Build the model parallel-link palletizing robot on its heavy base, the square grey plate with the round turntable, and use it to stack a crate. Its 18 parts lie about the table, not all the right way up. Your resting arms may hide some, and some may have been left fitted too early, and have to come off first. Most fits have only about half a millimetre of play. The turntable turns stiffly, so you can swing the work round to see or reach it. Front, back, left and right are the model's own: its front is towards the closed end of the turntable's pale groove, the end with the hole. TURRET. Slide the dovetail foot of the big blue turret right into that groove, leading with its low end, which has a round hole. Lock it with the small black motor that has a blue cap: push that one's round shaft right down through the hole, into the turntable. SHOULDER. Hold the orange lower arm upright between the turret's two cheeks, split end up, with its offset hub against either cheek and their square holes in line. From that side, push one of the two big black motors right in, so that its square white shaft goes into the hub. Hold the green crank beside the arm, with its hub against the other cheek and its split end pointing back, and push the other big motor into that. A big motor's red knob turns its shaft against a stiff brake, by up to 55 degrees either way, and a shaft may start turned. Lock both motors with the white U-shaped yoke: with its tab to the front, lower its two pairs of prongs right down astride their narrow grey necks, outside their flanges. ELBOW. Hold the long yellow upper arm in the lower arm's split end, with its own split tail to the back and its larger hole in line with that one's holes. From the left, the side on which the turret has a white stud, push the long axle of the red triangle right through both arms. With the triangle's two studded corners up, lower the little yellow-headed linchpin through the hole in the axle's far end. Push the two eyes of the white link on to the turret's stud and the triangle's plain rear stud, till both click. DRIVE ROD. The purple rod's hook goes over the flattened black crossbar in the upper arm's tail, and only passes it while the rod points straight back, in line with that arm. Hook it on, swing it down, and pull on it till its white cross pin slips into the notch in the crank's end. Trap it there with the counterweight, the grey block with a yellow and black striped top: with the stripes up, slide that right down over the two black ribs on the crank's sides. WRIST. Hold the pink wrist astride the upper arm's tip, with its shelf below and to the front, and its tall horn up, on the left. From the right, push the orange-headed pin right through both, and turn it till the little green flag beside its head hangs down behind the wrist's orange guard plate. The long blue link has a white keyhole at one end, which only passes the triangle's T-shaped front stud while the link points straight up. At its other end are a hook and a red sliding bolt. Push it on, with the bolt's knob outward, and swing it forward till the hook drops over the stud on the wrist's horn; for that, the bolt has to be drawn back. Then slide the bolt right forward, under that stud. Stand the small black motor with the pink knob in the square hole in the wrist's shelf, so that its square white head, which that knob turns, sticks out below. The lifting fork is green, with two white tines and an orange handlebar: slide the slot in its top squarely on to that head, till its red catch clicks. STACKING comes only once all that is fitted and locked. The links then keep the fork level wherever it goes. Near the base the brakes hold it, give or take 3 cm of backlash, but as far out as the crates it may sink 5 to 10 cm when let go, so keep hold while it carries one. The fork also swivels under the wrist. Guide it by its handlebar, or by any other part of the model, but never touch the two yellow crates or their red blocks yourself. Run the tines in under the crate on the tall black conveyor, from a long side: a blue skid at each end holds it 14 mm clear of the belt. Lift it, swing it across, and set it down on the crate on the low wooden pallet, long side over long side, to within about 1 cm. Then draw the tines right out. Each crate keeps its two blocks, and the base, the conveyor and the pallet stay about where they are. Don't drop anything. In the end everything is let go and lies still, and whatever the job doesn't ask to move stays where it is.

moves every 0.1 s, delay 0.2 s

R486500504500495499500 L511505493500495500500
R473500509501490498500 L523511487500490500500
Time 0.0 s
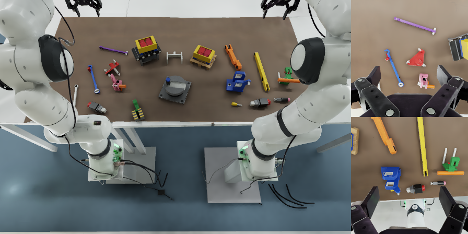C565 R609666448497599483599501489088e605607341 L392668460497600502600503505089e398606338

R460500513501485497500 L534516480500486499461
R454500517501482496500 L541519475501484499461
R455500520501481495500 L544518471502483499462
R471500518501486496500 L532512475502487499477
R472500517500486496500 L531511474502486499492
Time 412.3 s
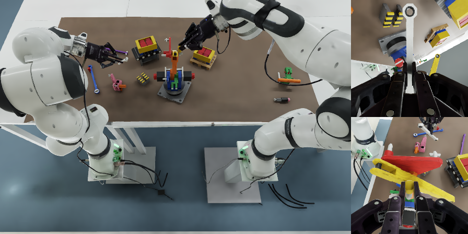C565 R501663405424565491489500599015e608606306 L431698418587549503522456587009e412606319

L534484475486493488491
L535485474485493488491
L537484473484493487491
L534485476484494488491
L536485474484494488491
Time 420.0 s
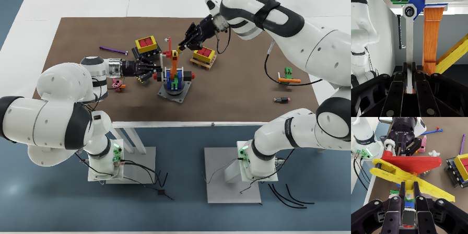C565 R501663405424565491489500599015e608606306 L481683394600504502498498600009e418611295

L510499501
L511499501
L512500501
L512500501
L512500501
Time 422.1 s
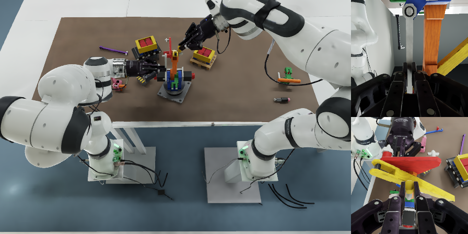C565 R501663405424565492489500599015e608606306 L486683394600504503497497600009e417612294

R504497499500500500518 L499500499500500500518
R508493499500501500509 L499500499500500500518
R513489500 L494500499500500500518
R518484500 L489499499500500500509
R523483501498502500500 L482498498
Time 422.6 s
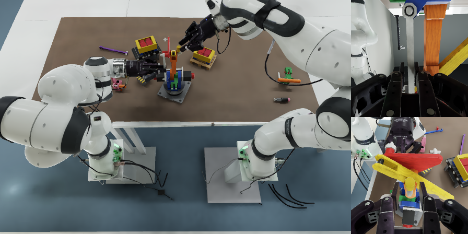C565 R501662405424564492489500599033e609606306 L486683394600505503497497600022e417612294

R527484503496504500500 L477499497
R523493505490508501500 L466501499500501502500
R517502506484513502500 L457502503501502503500
R511505503486511501500 L463500503501502503500e499497509
R506509501486510502500 L464503512502502506500
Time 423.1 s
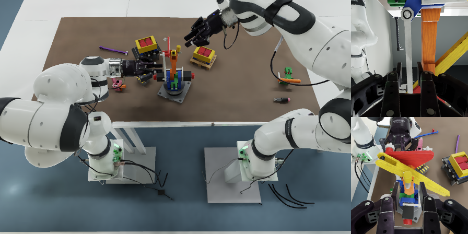C565 R507658408422562493494504600033e610606304 L480684395600506504496497600027e416611294

R504509502486509502500 L467507519502503509500
R503509503485511503500 L465511527502503512500
R503508504488509502500 L469511528501502510500
R502510506487509502514 L469513532500503510500
R502510507486510503514 L468516534499503510500
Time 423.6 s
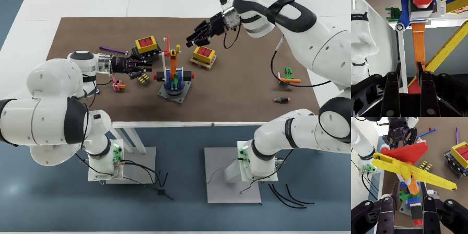C565 R509660409419558493505520598033e610606304 L468686399598518504497494600027e417610297

R501512509485511503514 L465519538499504511500
R501511509487509502500 L470516533499504508500
R501512509487509502500 L470517534499504509508
R500511509486509502500 L468519534499504510508
R500512510484510503500 L465521536500505512508
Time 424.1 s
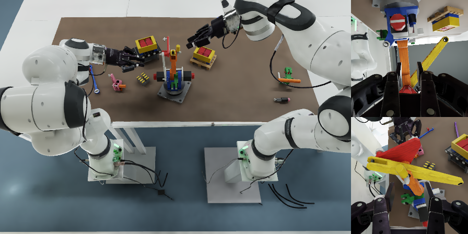C565 R509663410416553493514534593047e610606305 L458690410594533504498491600027e415608305

R500511509487508502500 L471518531499505509500
R500511509486508502500 L470519532499505509500
R500511509485508502500 L469521533498505510500
R500511509484509503500 L465523536498505512500
R500510508487508502500 L470519531498504509500
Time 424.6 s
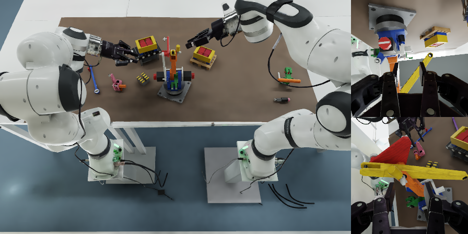C565 R508665411413549493520548585047e609606307 L448695420588548504502489599035e411606315

R500511508486508503500 L469519532497504509500
R500511508485508503500 L468520532497503510500
R500512509484508503500 L464522535497503512500
R501511508486507502500 L470519530496503510500
R500511508485506502500 L469520531496503510500
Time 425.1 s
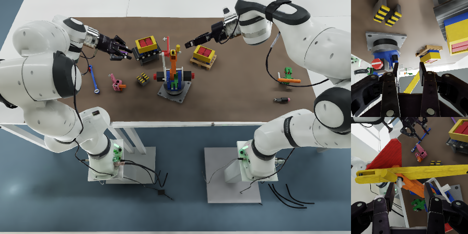C565 R508668413410543494525562575047e609605309 L438701431579561503506487599035e407605325

R500511508484507503500 L467522533496503510500
R500511508483507504500 L463524536496503512500
R500510506486505503500 L468521530496503509500
R500510506485505503500 L468522532496503509500
R499509506484505504500 L465523533496503510500
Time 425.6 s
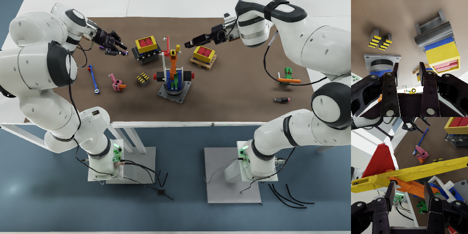C565 R508671415408539495528574561047e608605312 L428706442567574502511488599035e402606333

R499509506482506504500 L462525536496503512500
R500509505485504503500 L468522530496502509500
R500509505485504503500 L468523531496502509500
R499509506484504504500 L466525532496502510500
R499510506482505505500 L462527535497503512500
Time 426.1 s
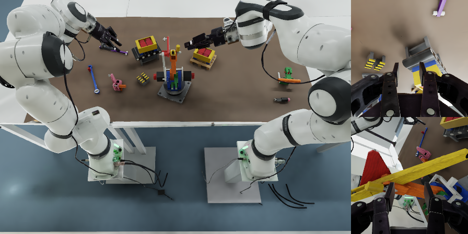C565 R508674417406535496529583547047e607605316 L418710452556583501515489598035e396608343

R500509505485504504500 L469524531497502510500
R500510506484504504500 L469526532496502510500
R499509506483504504500 L466528532496502511500
R499509506482504505500 L461529535496502513500
R500508505485503504500 L466527530496501510500
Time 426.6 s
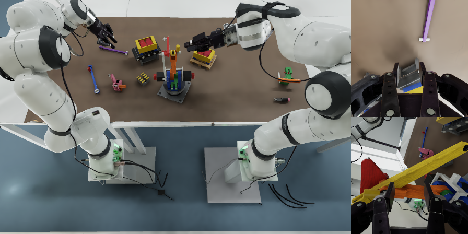C565 R507677418405530496527591531047e605605319 L408715463542591500520491598035e391611351

R500510506483503504500 L465529531496501511500
R500511507481504505500 L462532532496502512500
R499510507481504505500 L462532531496502512500
R499513508478504506500 L469537526496501509500
R499515509475504507500 L475543520496500506500
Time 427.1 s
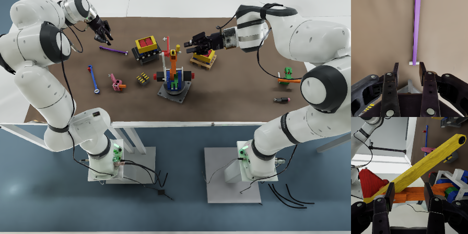C565 R507680420403524496524596512047e604605323 L399720473528596500524494597035e387616360

R499516510472504508500 L480538512496499503500
R499518511471504508500 L482530506496499502500
R498518512470504508500 L483522502496499502500
R498517513470503508500 L483516500496499502500
R497516513470502508500 L483514500496499502500
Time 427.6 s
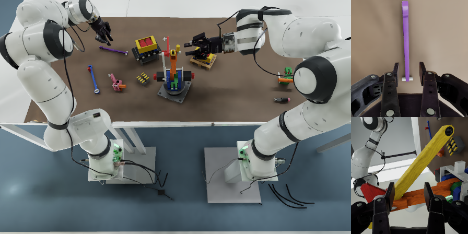C565 R506685422401515497515597481047e601606331 L396727479523597499525495597035e385620368

R497515514471502508500 L483514499496499502500
R495515515471501508500 L486514499496499502500
R495515516471501508500 L492511499496499501500
R494515515473500508500 L497506500
R493514515476500507500
